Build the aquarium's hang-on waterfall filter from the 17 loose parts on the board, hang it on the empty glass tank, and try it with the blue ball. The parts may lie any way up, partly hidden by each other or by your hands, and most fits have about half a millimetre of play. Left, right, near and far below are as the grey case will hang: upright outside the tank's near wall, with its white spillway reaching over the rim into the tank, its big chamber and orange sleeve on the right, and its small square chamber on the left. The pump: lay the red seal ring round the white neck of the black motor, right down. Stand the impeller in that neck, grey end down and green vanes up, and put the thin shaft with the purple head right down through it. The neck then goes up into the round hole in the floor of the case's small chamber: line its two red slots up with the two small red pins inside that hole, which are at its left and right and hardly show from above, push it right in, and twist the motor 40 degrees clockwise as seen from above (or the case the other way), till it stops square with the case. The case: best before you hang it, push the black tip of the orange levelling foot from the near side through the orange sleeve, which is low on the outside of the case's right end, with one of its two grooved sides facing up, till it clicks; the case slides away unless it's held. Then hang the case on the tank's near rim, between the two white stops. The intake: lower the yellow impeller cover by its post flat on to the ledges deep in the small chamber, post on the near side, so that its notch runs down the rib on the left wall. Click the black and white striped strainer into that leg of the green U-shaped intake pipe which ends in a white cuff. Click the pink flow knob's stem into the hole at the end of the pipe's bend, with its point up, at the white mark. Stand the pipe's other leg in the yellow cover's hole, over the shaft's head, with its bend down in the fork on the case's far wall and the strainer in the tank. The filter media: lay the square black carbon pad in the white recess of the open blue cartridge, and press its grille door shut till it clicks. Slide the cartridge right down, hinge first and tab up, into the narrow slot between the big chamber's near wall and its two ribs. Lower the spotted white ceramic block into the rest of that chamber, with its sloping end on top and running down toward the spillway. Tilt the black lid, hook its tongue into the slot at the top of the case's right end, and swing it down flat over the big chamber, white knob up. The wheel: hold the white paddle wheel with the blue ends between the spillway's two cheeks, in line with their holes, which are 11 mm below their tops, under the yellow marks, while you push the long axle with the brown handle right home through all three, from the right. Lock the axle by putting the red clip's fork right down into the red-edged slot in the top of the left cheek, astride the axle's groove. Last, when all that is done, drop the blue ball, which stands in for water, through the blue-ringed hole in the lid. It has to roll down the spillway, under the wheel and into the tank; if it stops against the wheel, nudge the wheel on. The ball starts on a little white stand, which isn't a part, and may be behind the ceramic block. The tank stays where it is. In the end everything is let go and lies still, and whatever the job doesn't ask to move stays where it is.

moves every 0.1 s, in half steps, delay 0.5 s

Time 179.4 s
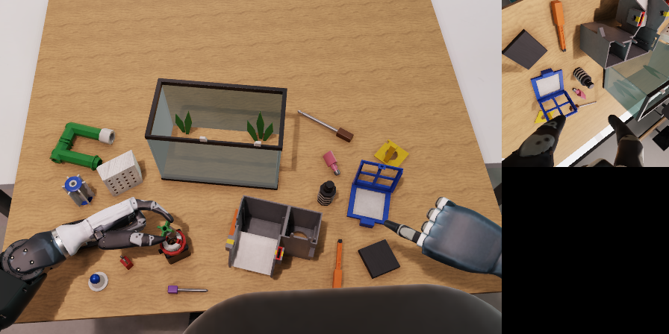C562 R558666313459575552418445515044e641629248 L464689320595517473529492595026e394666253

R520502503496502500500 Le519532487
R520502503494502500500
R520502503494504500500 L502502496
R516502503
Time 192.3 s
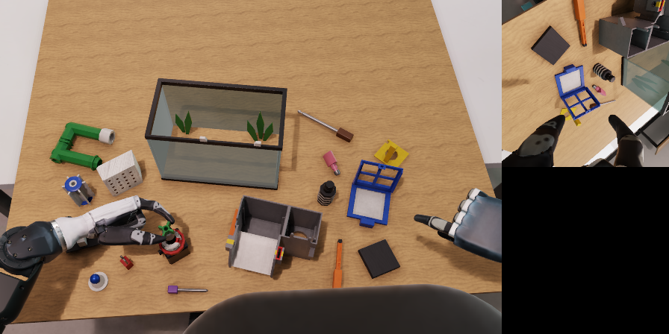C562 R569667315462580546419447524045e642622245 L464690320592526470528511595026e397671250

hold
hold
hold
hold
hold
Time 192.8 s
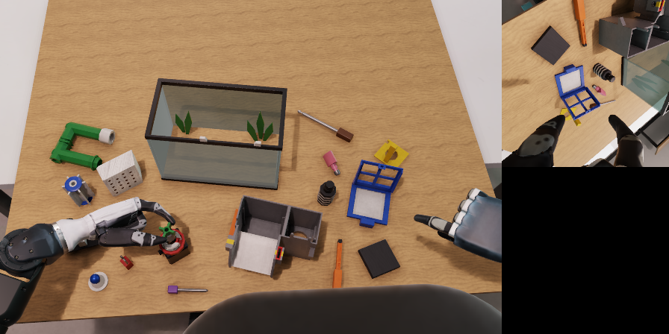C562 R569667315462580546419447524045e642622245 L464690319592525470528511595026e397672250

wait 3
L500500498502500496490
L500504498
L500510498
L500512498
L502512498
L502512498
L500510498
L500514500
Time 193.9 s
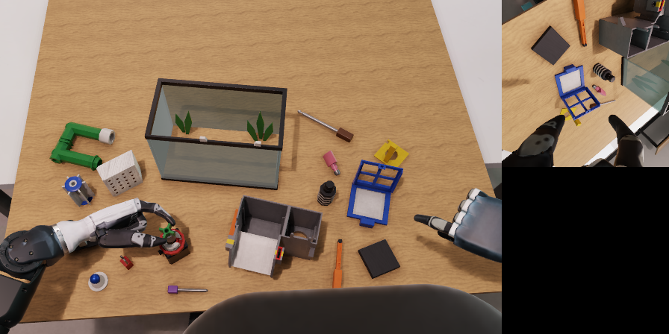C562 R569667315462580546419447524045e642622245 L464691319593523470529509595026e398673249

L500518500
L500520498
L502522498
L502518498
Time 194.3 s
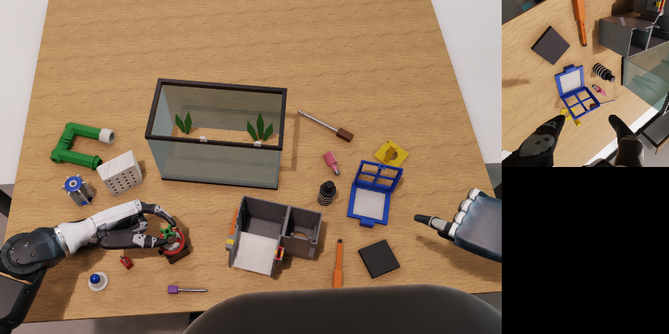C562 R569667315462580546419447524045e642622245 L464692319593522470529509595026e398674249

L502516498
L500518498
L502518498
L502512498
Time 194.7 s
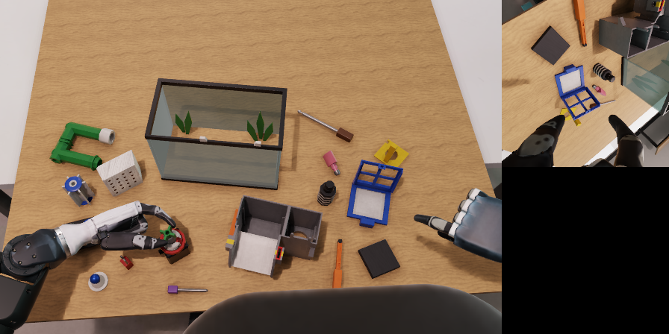C562 R569667315462580546419447524045e642622245 L464694319593522470528508596026e399675249

L502508498
L500506498
L500506498
L500506498
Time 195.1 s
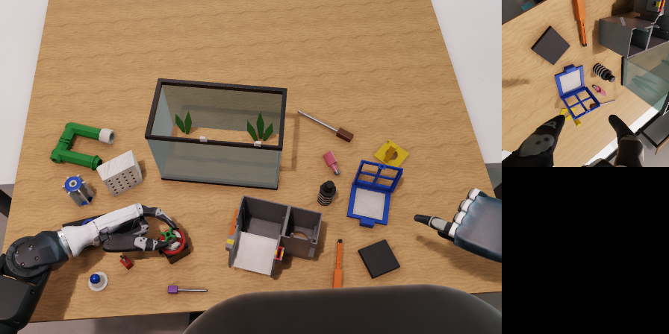C562 R569667315462580546419447524045e642622245 L464696319593522470528509596026e400676249

L500506498
L500506498
hold
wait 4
L500500500500500502525
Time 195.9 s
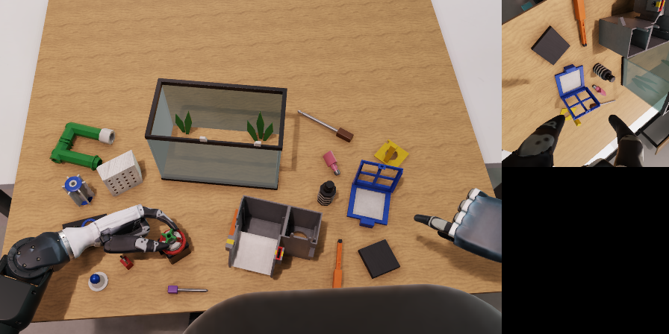C562 R569667315462580546419447524045e642622245 L464697319593522470528509595026e400676249

L500500500500500502525
L500498502500500500516
L500498502500500500505
hold
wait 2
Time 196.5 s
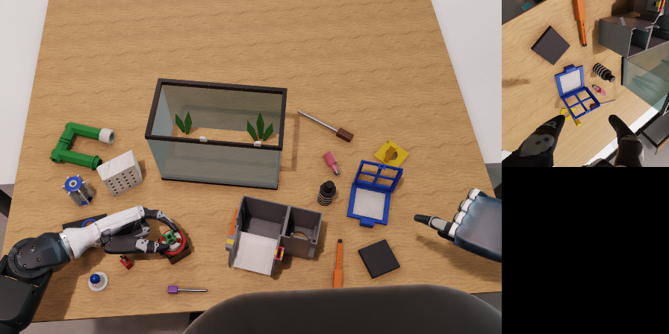C562 R569667315462580546419447524045e642622245 L464698319593523470529509595033e400676249

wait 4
L498460502
L496420502502498500500
L479432477507494510496
L465466452511490523500
L465496448505492522500
L465514446503490524500
